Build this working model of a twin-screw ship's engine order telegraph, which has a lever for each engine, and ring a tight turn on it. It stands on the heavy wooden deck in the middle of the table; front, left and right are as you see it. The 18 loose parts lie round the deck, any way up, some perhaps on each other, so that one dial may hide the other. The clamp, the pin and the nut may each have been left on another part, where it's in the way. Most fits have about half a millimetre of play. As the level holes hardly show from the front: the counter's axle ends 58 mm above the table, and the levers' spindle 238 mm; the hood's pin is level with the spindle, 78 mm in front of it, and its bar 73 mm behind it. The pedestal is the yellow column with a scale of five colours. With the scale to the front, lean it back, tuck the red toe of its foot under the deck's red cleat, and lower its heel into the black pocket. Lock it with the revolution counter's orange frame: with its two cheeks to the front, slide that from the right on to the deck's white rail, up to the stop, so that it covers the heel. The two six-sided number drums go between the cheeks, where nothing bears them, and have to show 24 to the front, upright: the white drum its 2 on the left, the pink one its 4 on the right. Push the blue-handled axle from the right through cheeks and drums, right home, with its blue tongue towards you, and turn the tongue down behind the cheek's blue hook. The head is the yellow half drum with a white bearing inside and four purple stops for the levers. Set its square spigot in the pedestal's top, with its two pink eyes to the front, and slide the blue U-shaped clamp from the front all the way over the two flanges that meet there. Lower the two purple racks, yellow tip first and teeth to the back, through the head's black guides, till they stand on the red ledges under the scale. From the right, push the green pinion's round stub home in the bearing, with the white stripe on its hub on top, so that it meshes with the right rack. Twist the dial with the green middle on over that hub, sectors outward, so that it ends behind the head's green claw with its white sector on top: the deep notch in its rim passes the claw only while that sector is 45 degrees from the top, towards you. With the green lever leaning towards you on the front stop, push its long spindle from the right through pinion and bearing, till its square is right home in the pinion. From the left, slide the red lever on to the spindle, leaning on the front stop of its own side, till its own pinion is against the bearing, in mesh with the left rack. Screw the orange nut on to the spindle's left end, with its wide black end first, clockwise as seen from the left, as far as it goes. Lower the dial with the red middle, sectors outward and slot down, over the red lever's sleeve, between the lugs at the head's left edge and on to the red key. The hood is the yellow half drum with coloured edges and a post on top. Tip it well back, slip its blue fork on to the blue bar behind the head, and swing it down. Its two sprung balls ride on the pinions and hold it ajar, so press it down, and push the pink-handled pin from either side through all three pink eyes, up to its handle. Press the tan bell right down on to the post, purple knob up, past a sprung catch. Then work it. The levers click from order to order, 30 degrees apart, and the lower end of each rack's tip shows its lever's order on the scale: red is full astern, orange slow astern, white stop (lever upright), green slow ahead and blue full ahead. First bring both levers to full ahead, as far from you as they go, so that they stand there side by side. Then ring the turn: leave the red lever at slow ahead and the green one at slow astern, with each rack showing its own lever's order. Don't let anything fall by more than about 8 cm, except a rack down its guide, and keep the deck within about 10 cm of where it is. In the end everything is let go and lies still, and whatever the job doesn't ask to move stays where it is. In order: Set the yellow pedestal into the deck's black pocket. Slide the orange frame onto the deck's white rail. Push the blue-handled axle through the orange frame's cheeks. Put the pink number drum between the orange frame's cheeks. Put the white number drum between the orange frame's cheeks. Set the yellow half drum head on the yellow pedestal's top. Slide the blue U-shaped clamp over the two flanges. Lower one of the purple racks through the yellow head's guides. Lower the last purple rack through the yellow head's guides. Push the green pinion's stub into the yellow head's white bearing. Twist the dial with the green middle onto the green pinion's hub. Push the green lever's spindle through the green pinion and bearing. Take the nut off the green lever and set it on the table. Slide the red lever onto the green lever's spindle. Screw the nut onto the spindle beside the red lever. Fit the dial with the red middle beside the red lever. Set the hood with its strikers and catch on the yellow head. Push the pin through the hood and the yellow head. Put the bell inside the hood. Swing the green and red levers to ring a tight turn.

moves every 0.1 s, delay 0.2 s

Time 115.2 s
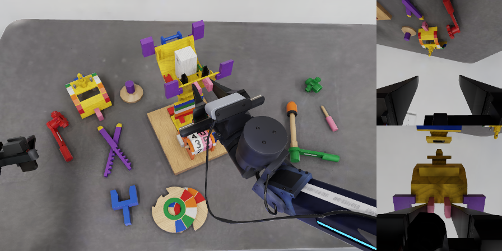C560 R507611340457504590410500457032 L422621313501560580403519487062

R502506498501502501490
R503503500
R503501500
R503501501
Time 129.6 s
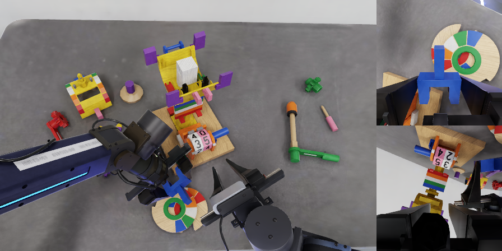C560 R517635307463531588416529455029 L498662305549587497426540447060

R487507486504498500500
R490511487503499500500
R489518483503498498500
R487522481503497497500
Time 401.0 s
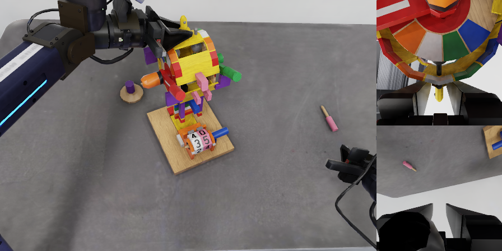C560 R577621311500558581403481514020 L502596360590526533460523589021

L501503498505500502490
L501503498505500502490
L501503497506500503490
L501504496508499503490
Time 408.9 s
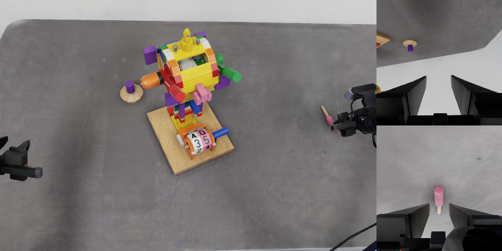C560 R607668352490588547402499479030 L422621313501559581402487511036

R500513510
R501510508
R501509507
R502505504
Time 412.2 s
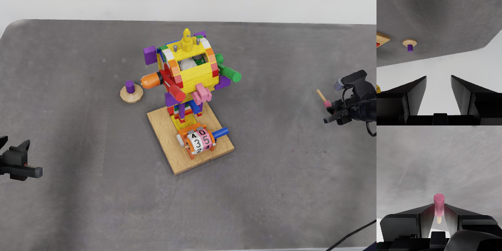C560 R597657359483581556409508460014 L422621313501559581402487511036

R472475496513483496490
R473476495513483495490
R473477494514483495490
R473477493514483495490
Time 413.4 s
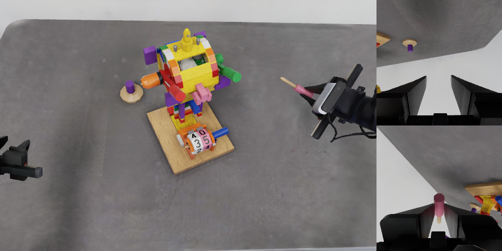C560 R567631352454552572452554431014 L422621313501559581402487511036

R475484490516485494490
R476485491516486494490
R476486491516486494490
R477487491516486494490
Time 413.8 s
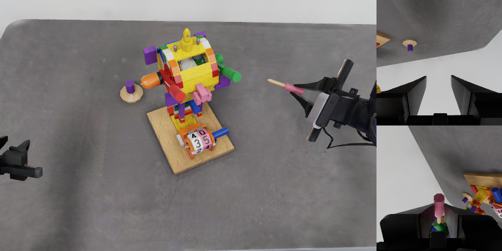C560 R558624348444542571470570435014 L422621313501559581402487511036

R477488492516486494490
R477489493516487494490
R476490494516487494490
R475493497516487494490
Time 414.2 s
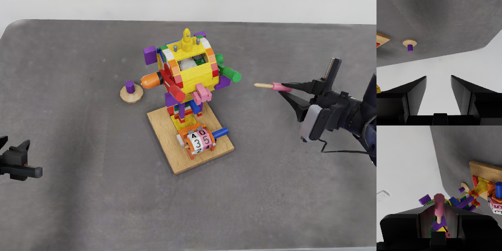C560 R549619345434532568487584447014 L422621313501559581402487511036

R474494499516487494490
R474499503513489494490
R476502505510492495490
R480502506508494497490
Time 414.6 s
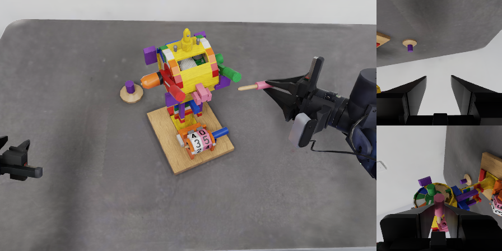C560 R540616344425525561501593464014 L422621313501559581402487511036

R489500505506497498490
R491500504503499499490
R491501503502500499490
R491502502
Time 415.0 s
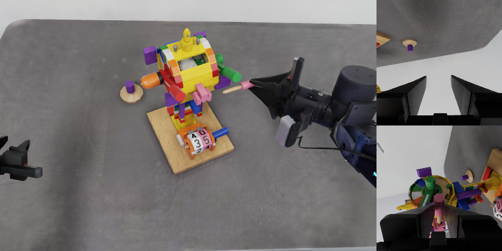C560 R533617345421522557507596473014 L422621313501559581402487511036

R493503503501501499490
R494503503
R494504502500500499490
R493503502
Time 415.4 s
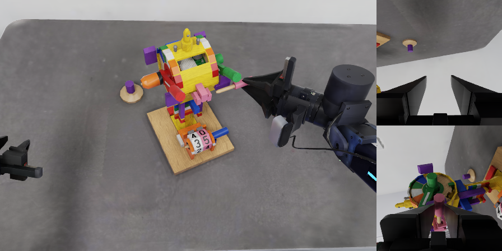C560 R529617346420521556509597476014 L422621313501559581402487511036

R496502502
R499501503
R501501503
R501501503
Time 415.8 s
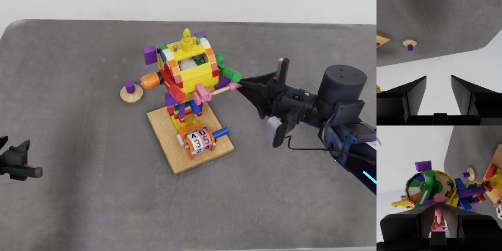C560 R527617346419522555510597476014 L422621313501559581402487511036

R501501502
R501501502
hold
hold
hold
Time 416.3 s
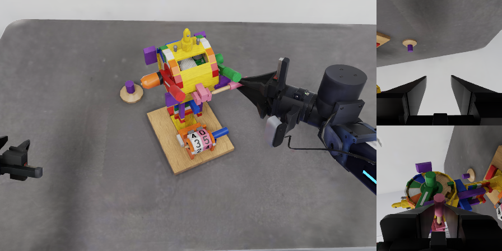C560 R527617346420522556510597476014 L422621313501559581402487511036

hold
hold
R498501499 L508488505498503501464
R497501499 L515476510497506502464
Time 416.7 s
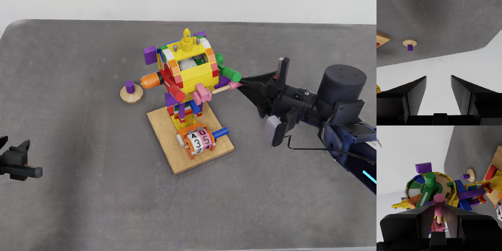C560 R527617346420522556510597476014 L422621313501559581402487511036

R497501498 L518469512497507502478
R497501498 L519471509496507502500
R496501497 L521473506496508503500
R496501497 L522473505496508503500
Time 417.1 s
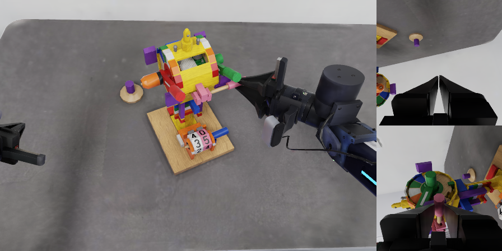C560 R526617346420522556509597476014 L428612317507561579403484520000

R498500497 L513484502497504502500
L514486503497504502500
L520482504496506502500
L525476507497508502500
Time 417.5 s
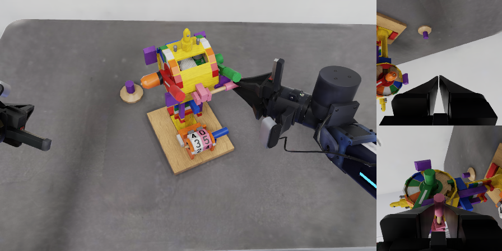C560 R525618345420522556510597476014 L435602319512564576407481530000

L527479507497508504500
L529482509496508505500
L528485510496507505500
L528490512496506505500
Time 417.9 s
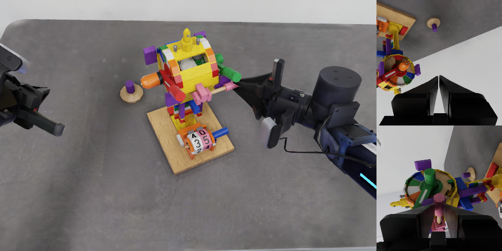C560 R525617345420522556510597476014 L446593322518566573412479542000

L530493513497506505500
L531495514497506505500
L532499514497505505500
L532501515497505506500
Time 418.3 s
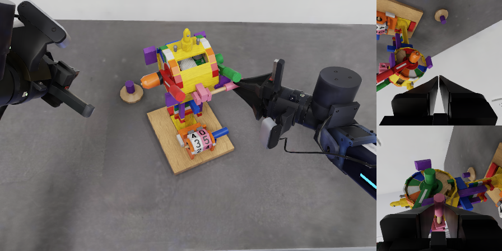C560 R525617345420522556510597476014 L458589328521570568418475551000

L532503515497504506500
L531507515497504506500
L532510514498504506500
L533511514498504506500
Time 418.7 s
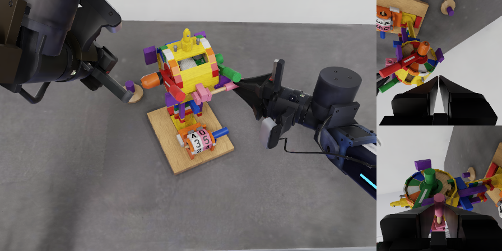C560 R525617345420522556509597476014 L472589334521573565424471558000

L533512512498504506500
L533514510498504506500
L533515509498504506500
L533517507499504506500
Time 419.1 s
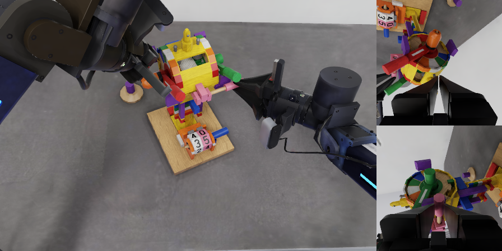C560 R525617345420522556510597476014 L485592339521575562430467563000

L531517504499504506500
L527515503499504506500
L517511502499502505500
L512511501499502504500
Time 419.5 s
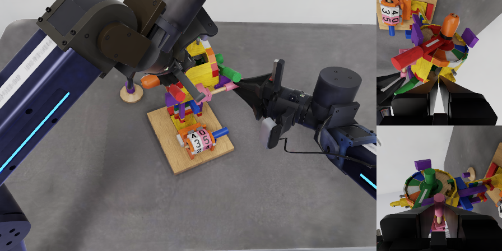C560 R525617345420522556510597476014 L498597341520577561436463567000

L511511501500502503500
L512511501500502503500
L512510502
L509510503499501503500
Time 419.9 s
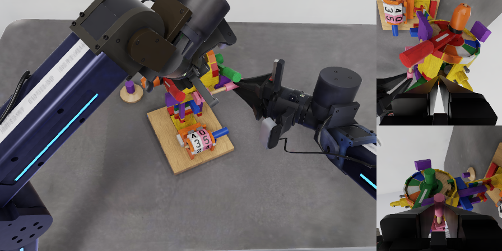C560 R525617345420522556510597476014 L503600341519578560440461570000

L505509504
L501510504
L501510505
L501509506
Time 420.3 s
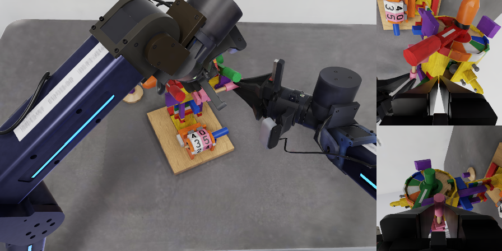C560 R525618345420522556510597476014 L506603342519578559441460571000

L500506505
L500505503
L500502502
L500502501
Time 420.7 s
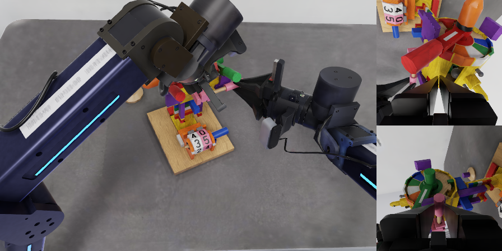C560 R525618345420522556510597476014 L507605343518579559442460571000

L500503501
L500502501
L500502501
L500502501
L500502501
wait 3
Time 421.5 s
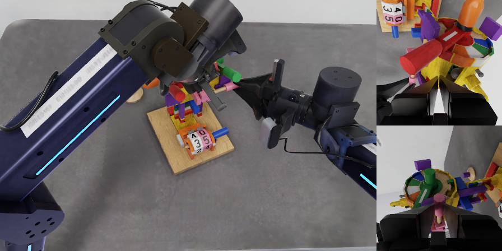C560 R525618345420522556510597476014 L507605343518579559442460571000

hold
L499503500501500501500
L498506501501500502500
L499503502
L498503502
L497506502501499503500
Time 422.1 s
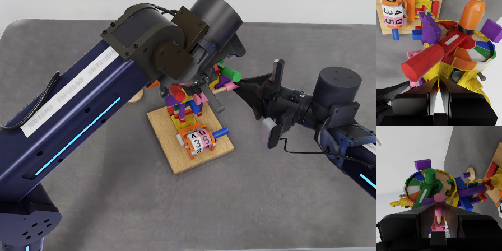C560 R525618345420522556510597476014 L506607343517579559442459571000

L497506502
L497505502
L497505502
L497504502
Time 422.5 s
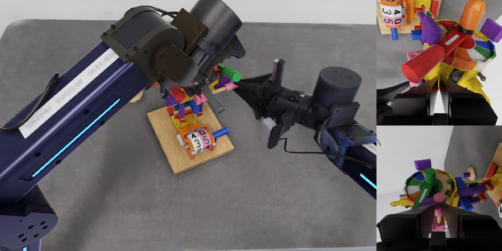C560 R525618345420522556510597476014 L506607343517578560442459570000

L497504502
L497504502
L497504502
L497503502
L497502502
L497502501
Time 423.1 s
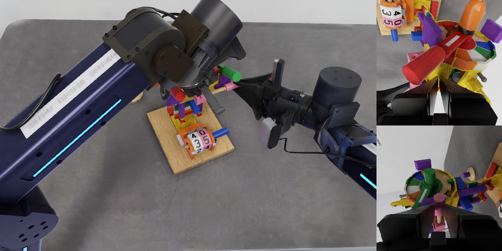C560 R525618345420522556510597476015 L506607343516578560443458570000

L498502501
L498502501
L497502501
L498501501
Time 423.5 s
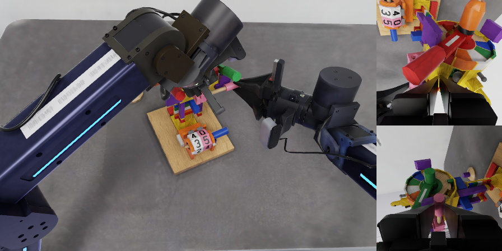C560 R525618345420522556510597476015 L506607343516578560443458570000

L498501501
L498501501
L498501501
L498501501
L498501501
L498501501
R497500499 L498501501
R494500498 L498501501
R494500498 L498501501
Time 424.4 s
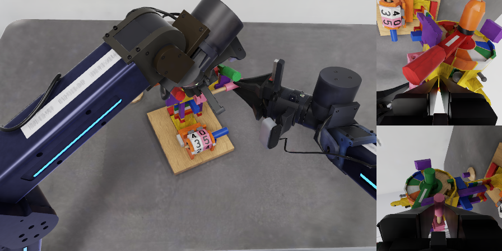C560 R525618345420522556510597476015 L506607343516578560443457570000

R494500497 L498501500
R493500497 L498501500
R494500497 L498501501
R497500499 L498501501
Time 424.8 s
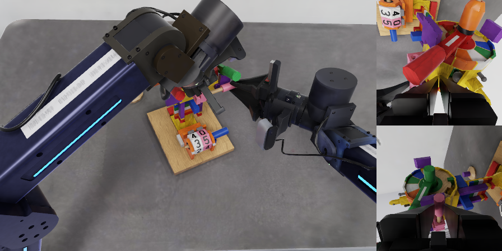C560 R523618344420522556510597476015 L506607343516578560443457570000

L498501500
L498501501
L498501501
hold
L498501501
L498501501
L498501501
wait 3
L498501501
L498501501
R496499498 L499501501
R492500496 L499501500
R491500495 L498501500
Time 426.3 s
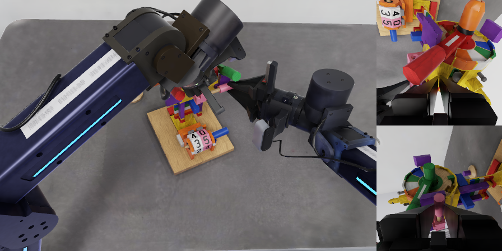C560 R522618344420522556510597476015 L506607343516578560443457570000

R492499496
R493500496
R494500496
R493500496
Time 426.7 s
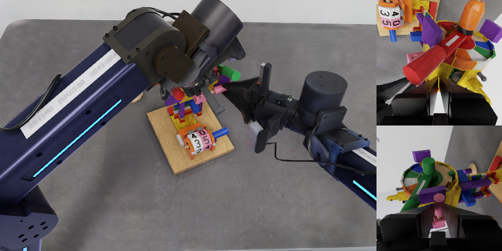C560 R519617343420522556510597476015 L506607343515578561443457570000

R493500496
R496500497
R498500498
hold
